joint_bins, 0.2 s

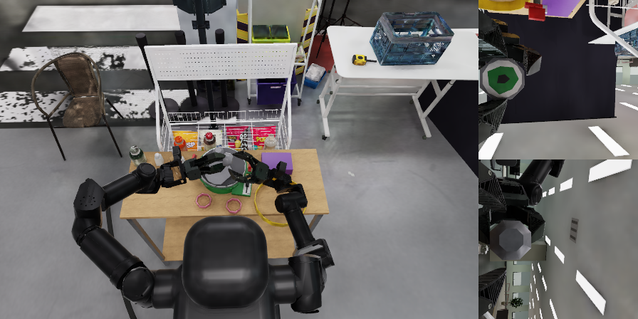R joints -18 -21 20 -87 -43 -6 59, 508 -9 341, 21 90 37, 97 -24 3, 72. L joints 90 129 66 -91 164 31 -32, 511 6 350, 27 -96 7, -2 7 100, 52. Camera -147 -31 1361, 54 -1 -84, -2 -100 1

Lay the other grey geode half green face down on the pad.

127 129 129 127 129 129 126 195 128 128 128 128 128 128 128 111
